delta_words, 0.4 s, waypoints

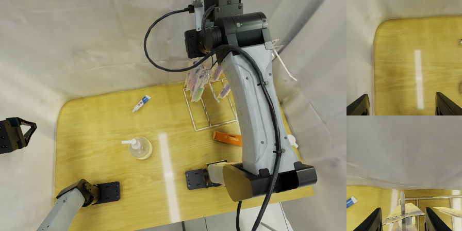R 68 402 360, -15 77 62, 97 0 24, 41. L -384 397 100, -10 86 49, 99 2 16, 61. Camera 723, -1 95 32, 100 1 0

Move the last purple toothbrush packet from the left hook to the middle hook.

R right 33 tipnear 2 close 3 L right 0 tipaway 0 open 1
